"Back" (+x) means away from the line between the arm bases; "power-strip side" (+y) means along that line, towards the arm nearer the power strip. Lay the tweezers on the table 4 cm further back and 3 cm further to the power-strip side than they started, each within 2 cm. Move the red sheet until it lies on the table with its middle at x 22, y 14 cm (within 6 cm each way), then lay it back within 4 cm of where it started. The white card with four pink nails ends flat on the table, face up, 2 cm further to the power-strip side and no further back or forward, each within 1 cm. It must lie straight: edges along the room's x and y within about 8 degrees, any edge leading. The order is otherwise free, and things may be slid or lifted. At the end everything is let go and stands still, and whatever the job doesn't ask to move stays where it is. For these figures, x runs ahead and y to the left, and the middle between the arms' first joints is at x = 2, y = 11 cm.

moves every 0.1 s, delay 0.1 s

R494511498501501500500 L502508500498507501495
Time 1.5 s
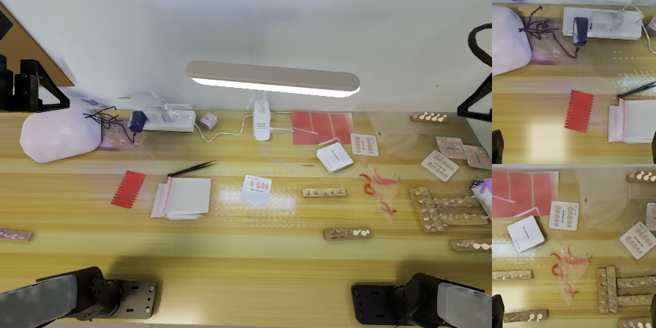C563 R591566308502589546600498500098 L417567313500590543600499501098

R488523495503502500500 L504517501497514502495
R481531492504503500500 L507525501496518503495
R478528493507504499500 L509527503497520503495
R481522498509505499500 L508523505500519503495
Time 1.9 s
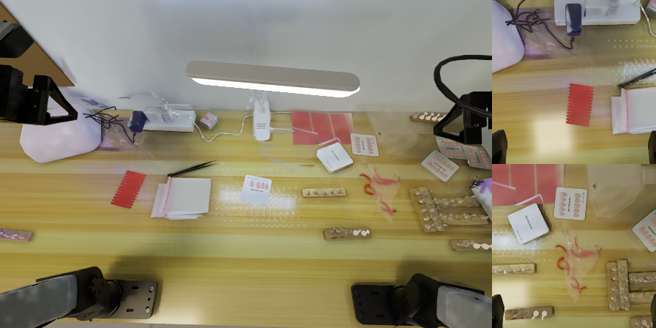C563 R585578304501590544600499500098 L418575312504593536599501488091

R481522501509506499500 L510521507501519502495
R480523502508507499500 L511521507502518502495
R477525501508507499500 L513521507502518502495
R485516502508507499500 L511514506503515502495
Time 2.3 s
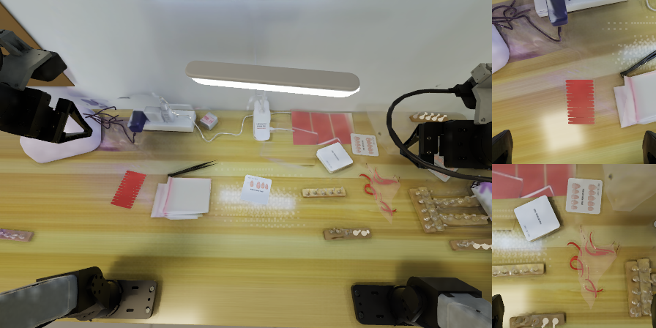C563 R577589301502589546600499499098 L421584312507595531596501473084

R485514502508507500500 L512512506503514502495
R482514502509508500500 L513514507503515502495
R474521499508507500500 L516520506501516501495
R481515500507507500500 L512515505501513501495
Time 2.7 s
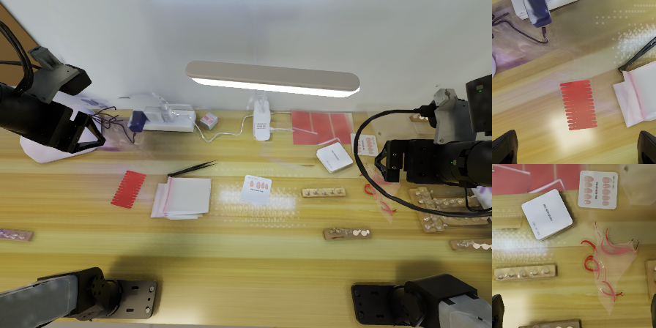C563 R569597299503587549600498498098 L424591313509595529592503460077

R482513502507509500500 L513515506502514501495
R479513503508509500500 L514518507501515501495
R472519501508508500500 L517524506499516501495
R481514502506508500500 L514518506499513500495
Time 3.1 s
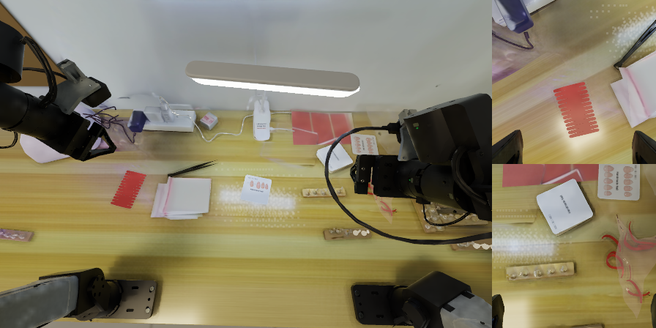C563 R560604298504586551600498497098 L428597313511596526586504449071

R481513503507509500500 L515518507500513500495
R476512504508509501500 L516518507500514500495
R468518501507508500500 L520523506499516501495
R478513502506508500500 L516518505499513500495
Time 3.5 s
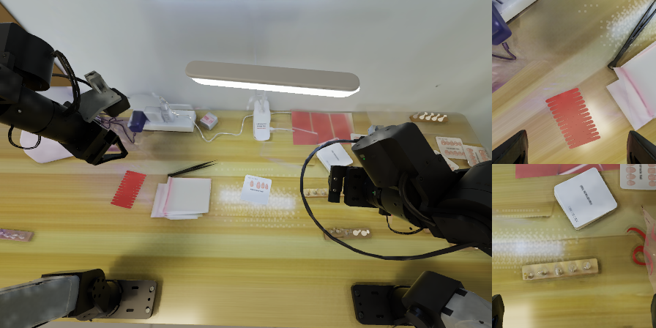C563 R550610296505585553600497494098 L432603314513597523579504438064

R478511504507509501500 L516518505499513500495
R475510504509509501500 L517518506499513501495
R467515503508508500500 L521523505498515501495
R476511503507507500500 L517519504498513501495
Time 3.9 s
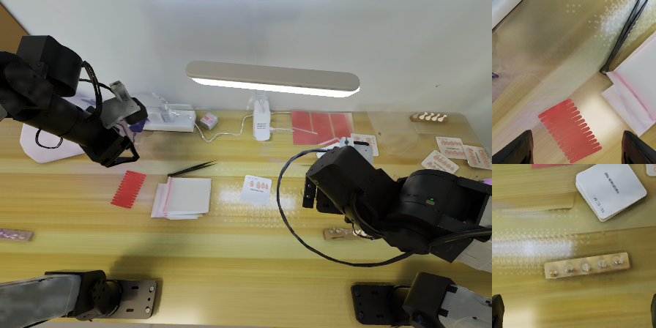C563 R540618295508584554599496490098 L438610315514597518569503428056

R475507506508508501500 L515519504498512501495
R470503508509507502500 L516518505499513501495
R461506507509506502500 L520522504498515502495
R469502507508505502500 L516518502498512501495
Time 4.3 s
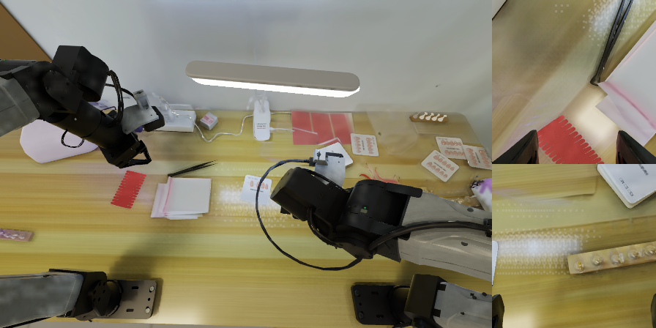C563 R530624295511582556599496487098 L443616315515598514559503420049

R469501508508506503495 L516518503498512502495
R466501509508506502495 L517518503498513502495
R459505509508505501500 L521521503497515502495
R469504507507504500500 L516517502497512502495
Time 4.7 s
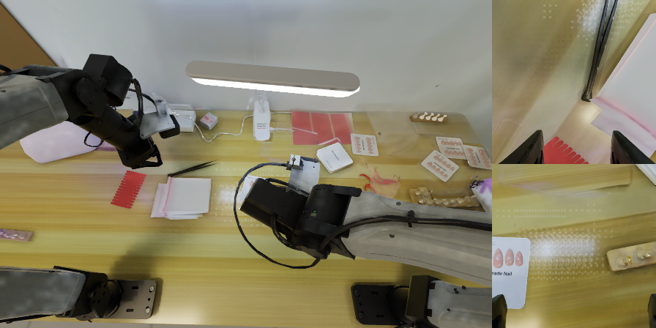C563 R520627296511581558599498484094 L448621316515598510550501414043

R474503507507504500500 L514514503498511502495
R477501508507504500500 L513511504499511502495
R475502508506503500500 L515510505499511502495
R478502506506502499500 L513508505499510501495
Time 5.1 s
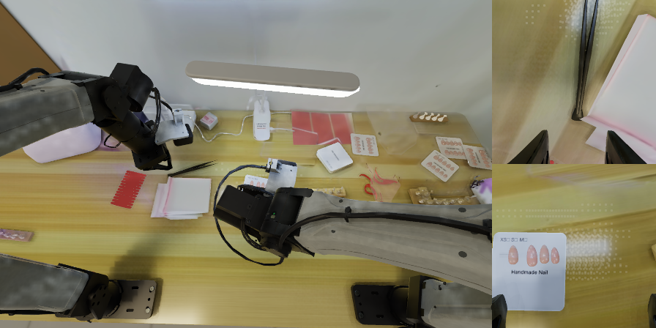C563 R511631297512580559598499481094 L452626315514599504540499408035

R484499505505502499500 L510504507500508501500
R487498505505502499500 L509502507501506500500
R490498505504501498500 L509501506501504500500
R491498505504501498500 L508501505501503500500
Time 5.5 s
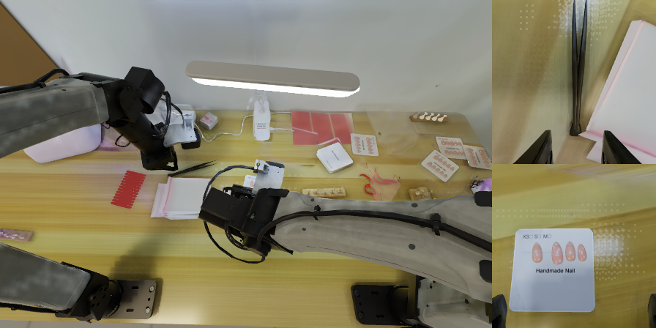C563 R507632298511579560598501480094 L454628316514599504536499407034

R492499504504501497500 L507501505
R492498503504500497500 L507501504
R492499503504500497500 L507502504
R494498503504500497500 L506502504
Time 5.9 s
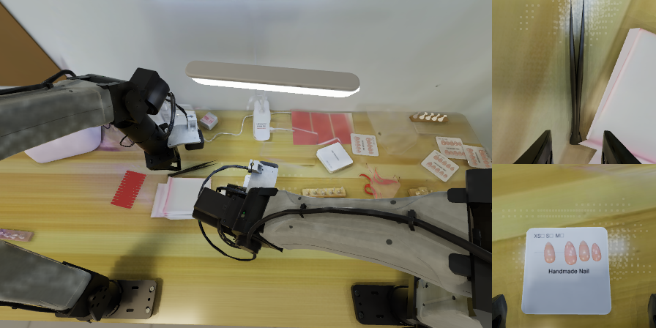C563 R504633299511579560598501480094 L456629316514599504534499406034

R496497503504501497500 L504501504
R498496503504501497500 L503500503
R499495502504500497500 L502499503
R500495502504500497500 L502499502
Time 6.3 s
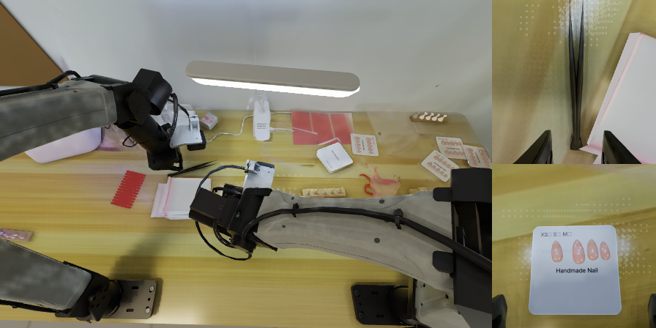C563 R503634299511579560598501480094 L456629316514599504533499406034

R501495502504500497500 L502499503
R501495502504500497500 L502499502
R500496502503500497500 L501499501
R501497501
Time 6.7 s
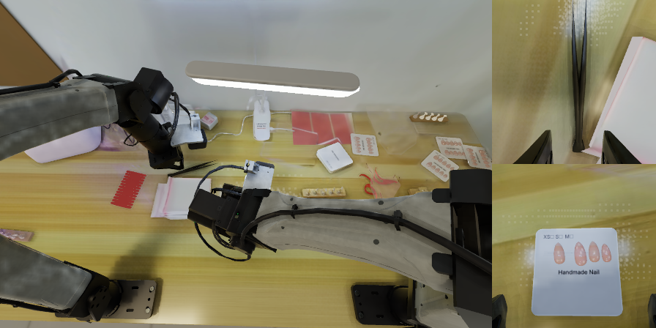C563 R502633300512577562598501480094 L457629317514599505534500406034

R502499500
R503500499
R502500499
hold
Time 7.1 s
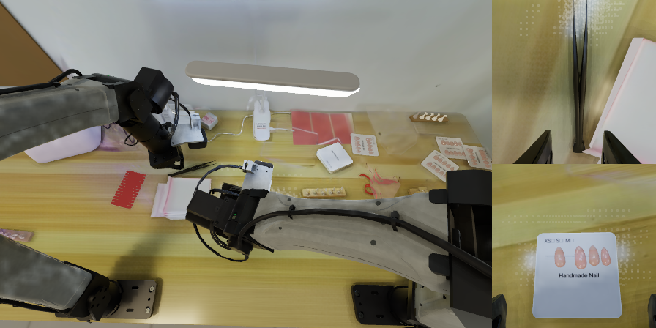C563 R503633300513576563598500480094 L457629317514599505534500406034

hold
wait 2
R500505506 L506511503
R501509511 L512522505
R501514512 L512532503
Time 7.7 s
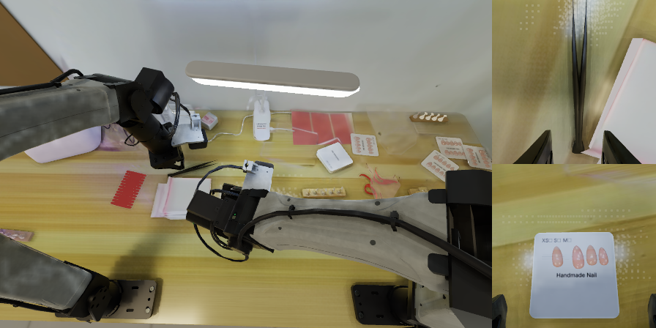C563 R503633300514577563598498480094 L458631317514599504534499406034

R501516511 L508534503
R502514508 L502525501
R503514505 L500519500
R505515503 L500516500
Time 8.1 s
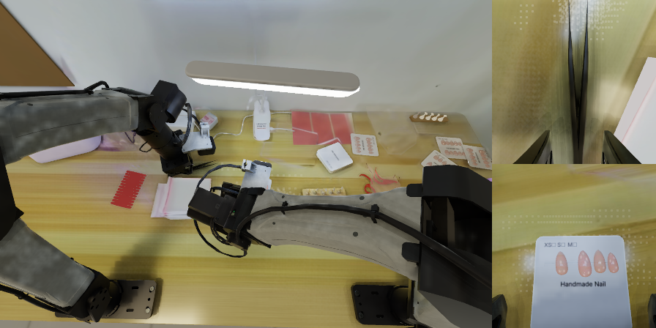C563 R502636302513576563598500480094 L460638318514599504534499406034

R506515502 L499514498
R506514502 L499513496
R505511502 L499510496
R505509502 L499508496
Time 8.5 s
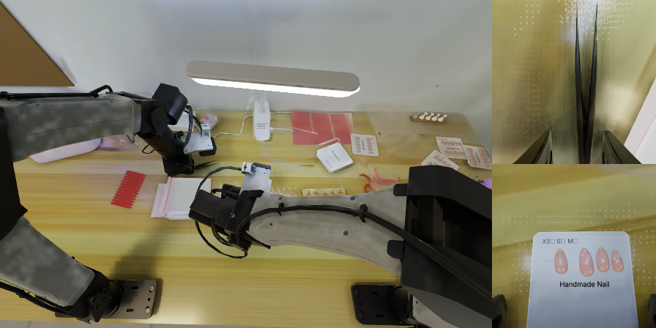C563 R502639302513576563598500480094 L461640319514599505534500406034

R506507502 L498508495
R507507502 L498508494
R507507502499500499495 L498507495499500501495
R507507501499500499495 L499504497499500500495
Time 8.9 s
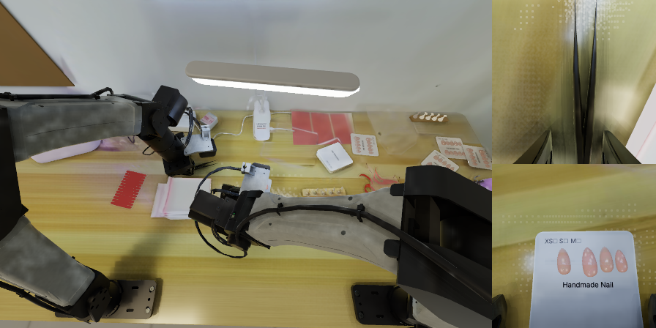C563 R502639302513576564598500480092 L460641319514599505534500406032

R506506501499500499495 L499503497499500500495
R503504500498500500495 L500503496499500500495
R502504500498501501495 L500503496499500500495
R501504499498501501495 L499503496499500500495
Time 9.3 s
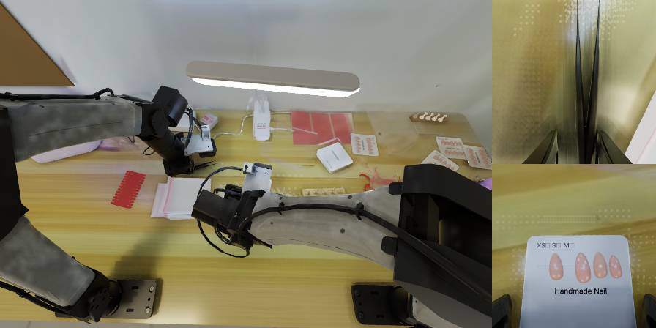C563 R503640303514575564598499480085 L460641319514599506534501406025

R501504497498500501495 L499503496499500500495
R500504496498500501495 L499503496499501500495
R500504496497500501495 L499503497498500500495
R499504496497500501495 L499503497498500501495
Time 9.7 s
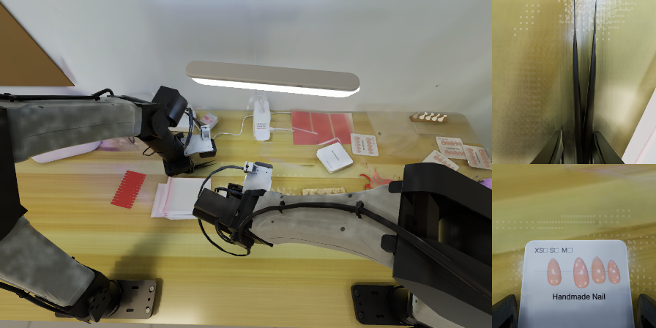C563 R503640304514575565598499480078 L461641319514599506534501406019

R499504495497500501495 L499503497498500501495
R499504495497500501495 L498503497498500501495
R499504495497500501495 L499503497498500501495
R500503496497500501495 L499503497498500501495
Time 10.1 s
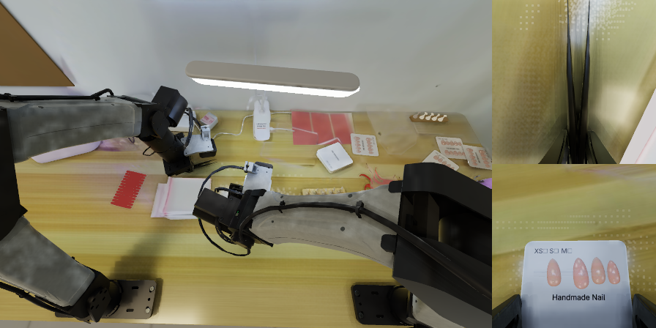C563 R503640304514575565598499480072 L461641319514599506534501406012

R499503496497500501495 L499502497498500501495
R499503496497500501495 L499502497498500501495
R499503496497500501495 L499502497499500501495
R499499496497500501508 L498500500499500501508
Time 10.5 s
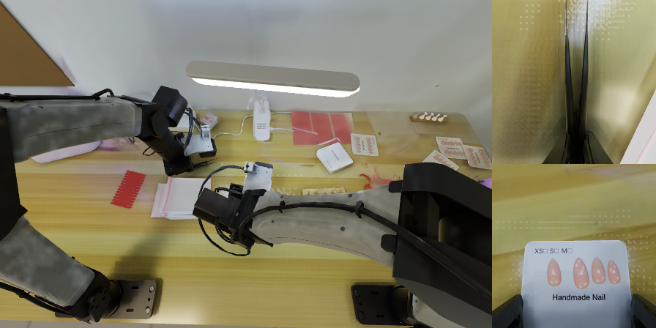C563 R503640304514575565598499480071 L461641319514599506534501406011

R499495496 L497497503
R498494497 L497494503
R498494497 L497492505
R498493497 L497489506
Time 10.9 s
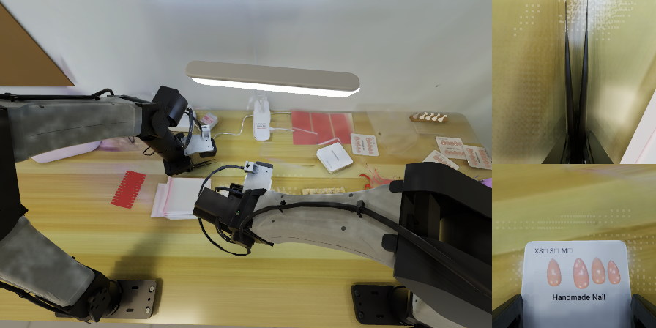C563 R503640304514575565598499480071 L461641319514599505534500406011

R498492497 L497487508
R498492497 L497487508
R498492497 L498488509
R498492498 L498488509
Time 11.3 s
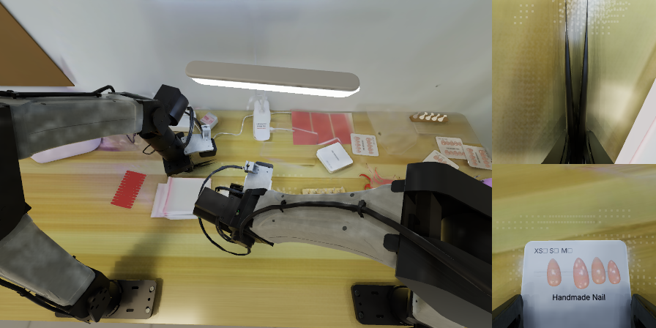C563 R504640303514576564598499480071 L460641318513599502534498406011

R498492498 L499488510503501499500
R498492499 L499488510503501499500
R498493500 L499488510503501499500
R498493502 L499490510503501499500
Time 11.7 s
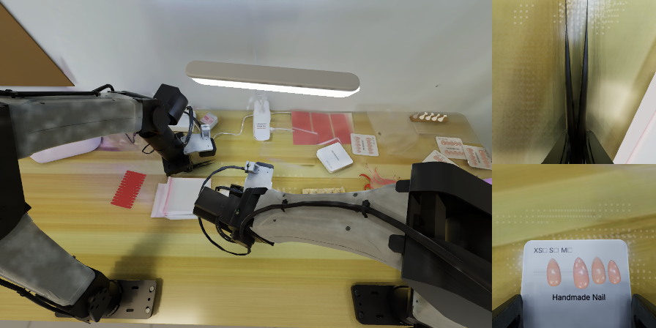C563 R504640302513578561598499480072 L460640319513599503534498406011

R498493504503500500500 L500492507
R498494504504500500500 L501495504
R498494505504500500500 L501497501
R498494505504500501500 L501497501
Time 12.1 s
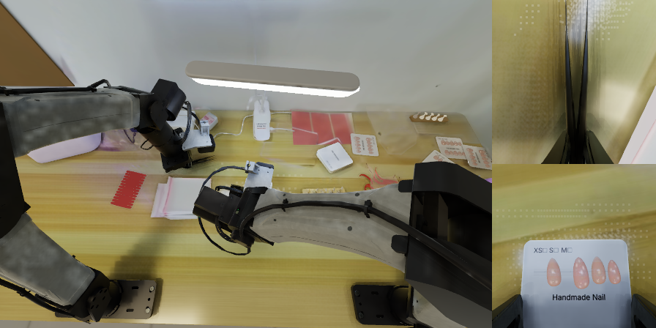C563 R504640302514579560598498480072 L460639320513599504533499406011

R498494505504500501500 L501498501
R498494505504500501500 L501498501
R499495505504500500500 L501498501
R499496504 L501498501
R499498503 L501498501
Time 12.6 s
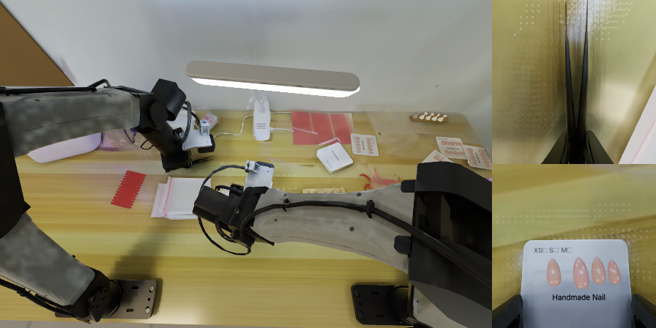C563 R504639302514577562598499479072 L460639320513599504533499406011

R499499502 L501498501
L501498501
L500498500
hold
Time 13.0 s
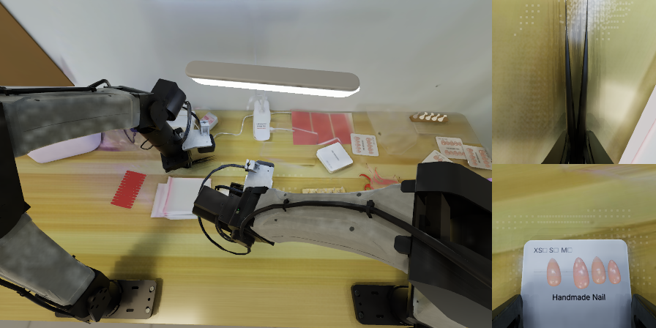C563 R504638303514576563598499479072 L460639320513599504533499406011

hold
hold
hold
hold
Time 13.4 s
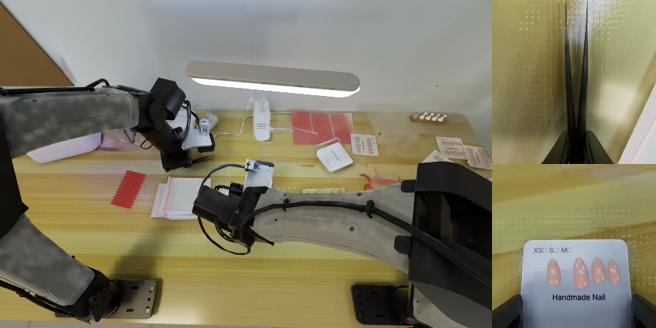C563 R504638303514576563598499479072 L460638321514599504533500406012

hold
R499501500499495500500 L497499504
R499501500499491500500 L493497508
R497501500499488500500 L489497514
R497502498499487500500 L488500516
R495504498498488500500 L489504513
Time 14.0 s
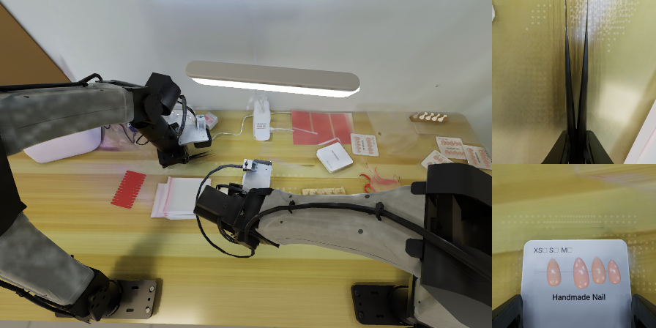C563 R502637303508575566599499489072 L457635325514599507535502406012

R497506497497491500500 L494510506497501501500
R495506497497491500500 L496515502496502501500
R494506498497490500500 L497517501495502501500
R493506498497490501500 L496517503496501500500
